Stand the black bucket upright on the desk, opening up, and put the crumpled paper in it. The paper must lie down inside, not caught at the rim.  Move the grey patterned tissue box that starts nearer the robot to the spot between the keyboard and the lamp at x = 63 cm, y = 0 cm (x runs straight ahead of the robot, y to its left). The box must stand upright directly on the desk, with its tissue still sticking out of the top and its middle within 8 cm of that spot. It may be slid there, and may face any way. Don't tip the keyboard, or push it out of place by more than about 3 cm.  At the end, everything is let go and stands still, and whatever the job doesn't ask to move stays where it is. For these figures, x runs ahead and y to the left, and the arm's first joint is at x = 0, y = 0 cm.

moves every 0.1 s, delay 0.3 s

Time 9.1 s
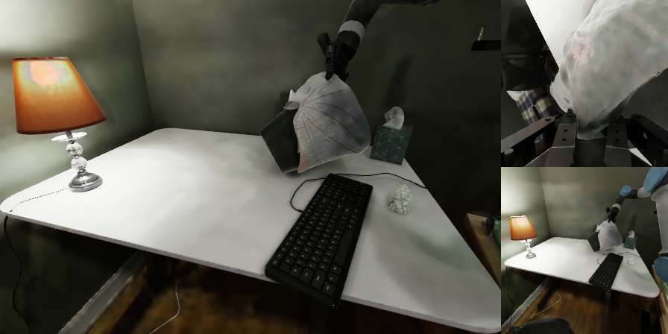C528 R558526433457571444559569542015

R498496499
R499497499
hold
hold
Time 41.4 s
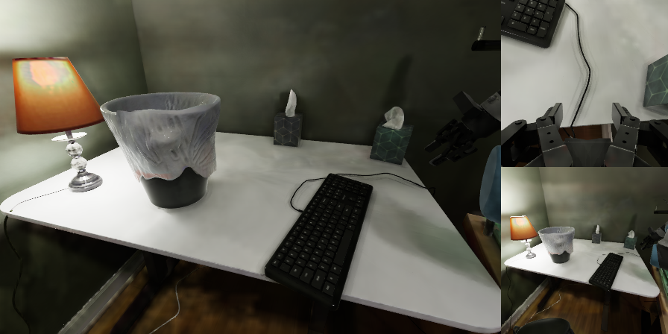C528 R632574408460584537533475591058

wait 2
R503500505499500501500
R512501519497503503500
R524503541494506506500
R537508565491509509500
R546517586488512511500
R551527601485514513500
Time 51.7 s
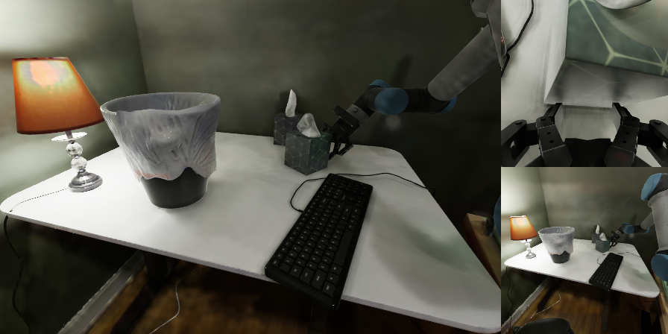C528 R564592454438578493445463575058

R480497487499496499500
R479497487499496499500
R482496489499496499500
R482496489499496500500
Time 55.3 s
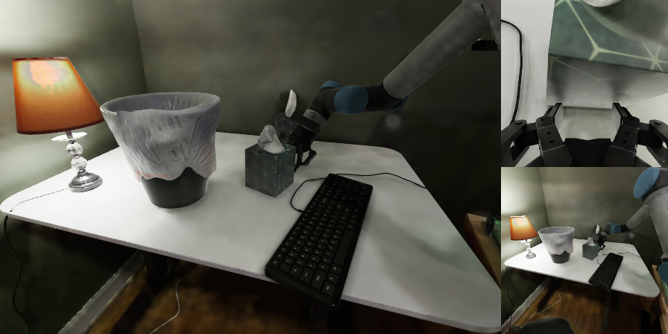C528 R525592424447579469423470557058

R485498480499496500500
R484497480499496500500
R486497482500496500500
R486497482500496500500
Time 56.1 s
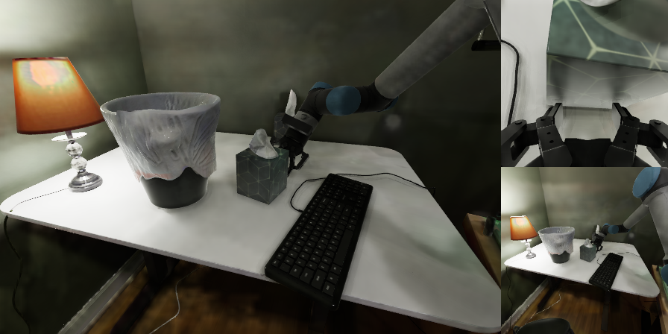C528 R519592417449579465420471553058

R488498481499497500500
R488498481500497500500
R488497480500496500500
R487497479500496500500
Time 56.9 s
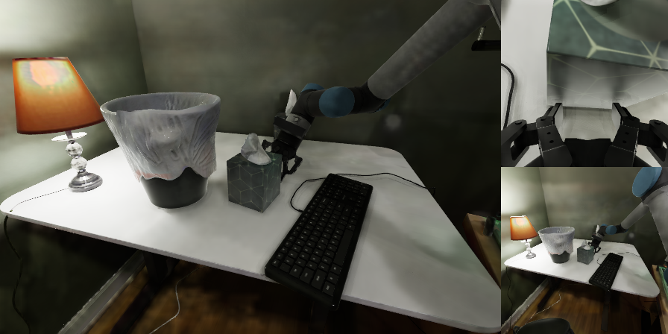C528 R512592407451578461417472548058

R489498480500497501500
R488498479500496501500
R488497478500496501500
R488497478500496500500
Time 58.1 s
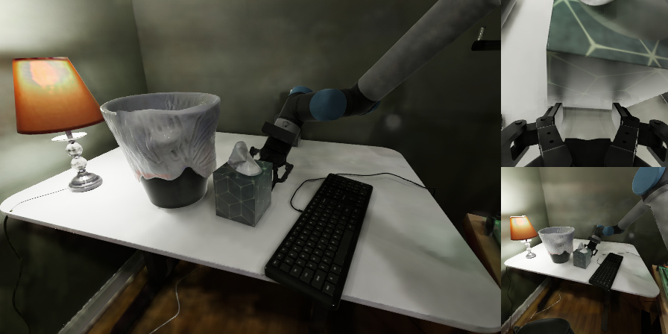C528 R504592393455577455413473541058

R500495501
R504494509
R506489513500500500514
R507485515500500500514
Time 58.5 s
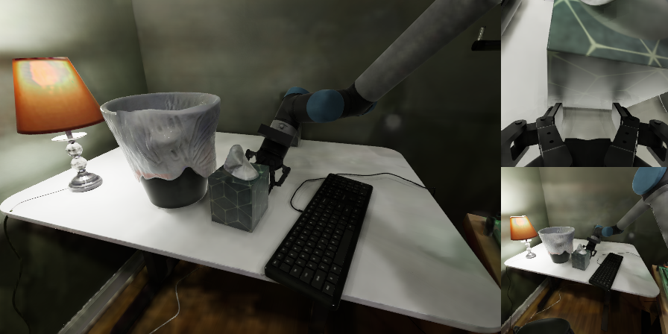C528 R502592389456577454412473539058

R507481515500500500514
R507478515500500501514
R505481513
R505479512501500501513
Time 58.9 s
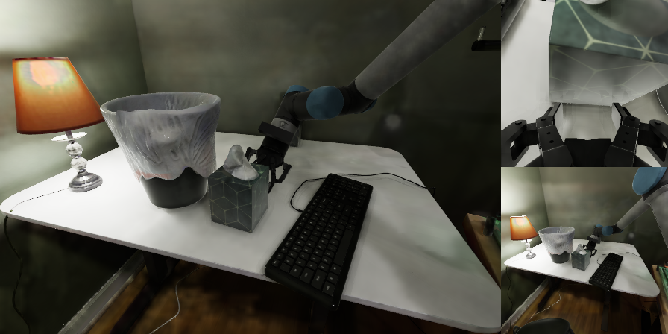C528 R503590391457577453412474538070

R504478511501500500513
R504476510501500500513
R504474510501500500513
R504477509
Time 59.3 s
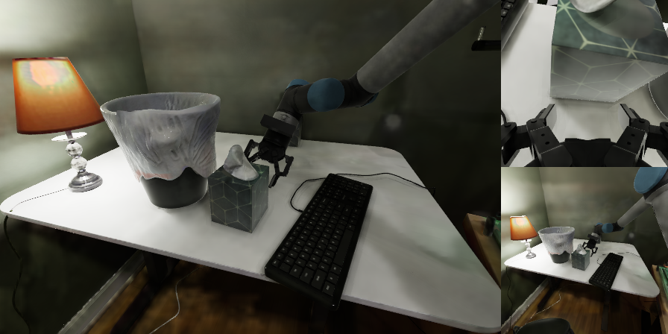C528 R504586394457577453412474538072

R503482507
R502487505
R502491504
R501494503
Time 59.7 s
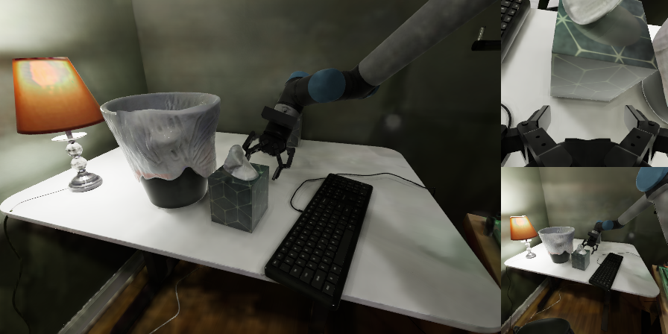C528 R505581395457577453411474538085

R501496503
R501497502
hold
hold
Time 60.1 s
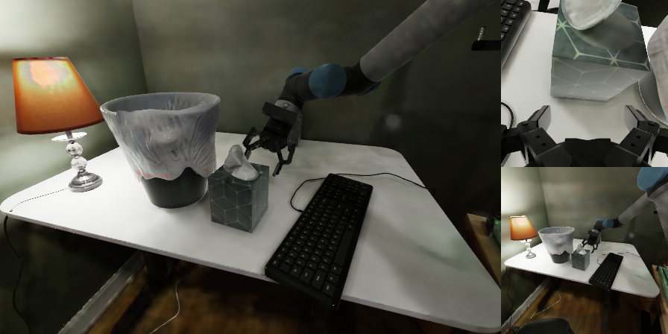C528 R505579396457577453411473538085

hold
hold
hold
hold
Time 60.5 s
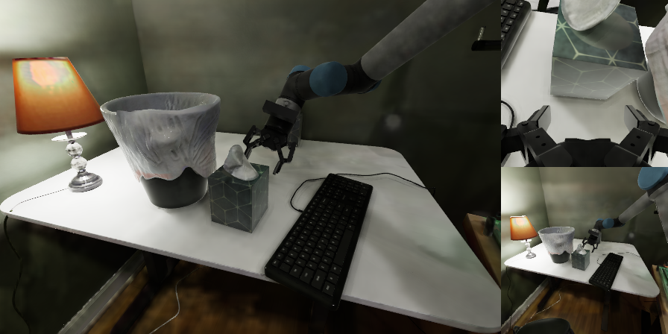C528 R505578397456577454412473538085

hold
hold
hold
hold
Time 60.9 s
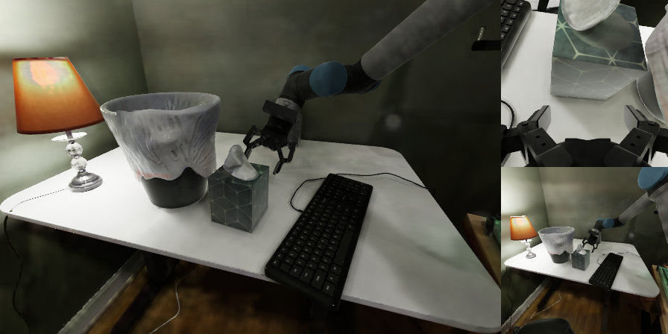C528 R505578397456577454412473538085

hold
hold
hold
hold
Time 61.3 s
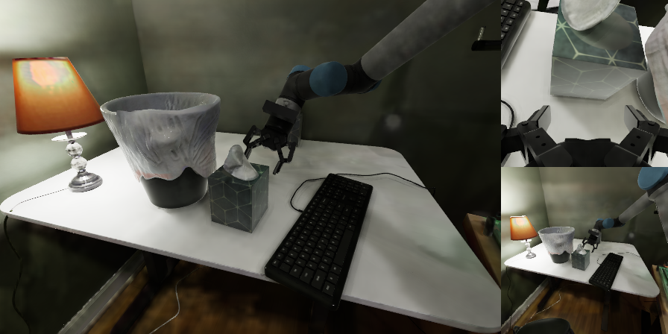C528 R505578397456577454412473538085

hold
hold
hold
hold
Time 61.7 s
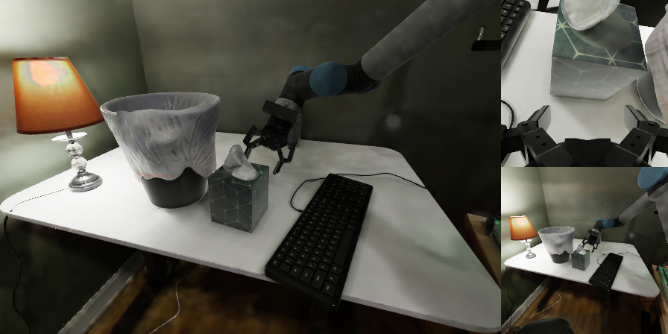C528 R505578397456577454412473538085

done
